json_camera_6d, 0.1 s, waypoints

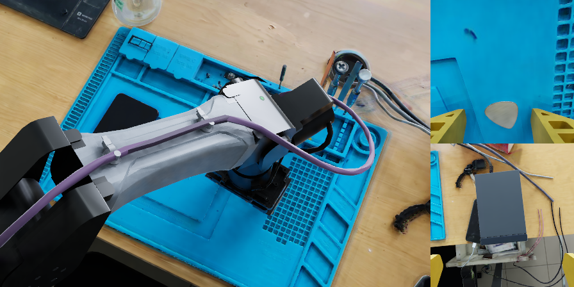R 312 206 419, 25 -8 96, 86 47 -18, 93. L 46 64 794, 2 36 93, 84 50 -21, 48. Camera 783, -2 -35 -94
{"right": {"position": [0.312, 0.206, 0.419], "rotation": [0.436, -0.881, -0.187, 0.865, 0.467, -0.184], "gripper": 0.093}, "left": {"position": [0.046, 0.064, 0.794], "rotation": [0.541, -0.788, 0.295, 0.841, 0.497, -0.215], "gripper": 0.048}}

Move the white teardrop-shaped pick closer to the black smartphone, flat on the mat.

{"right": {"position": [0.312, 0.206, 0.419], "rotation": [0.435, -0.880, -0.187, 0.865, 0.467, -0.184], "gripper": 0.093}, "left": {"position": [0.044, 0.066, 0.800], "rotation": [0.547, -0.784, 0.292, 0.837, 0.504, -0.215], "gripper": 0.040}}
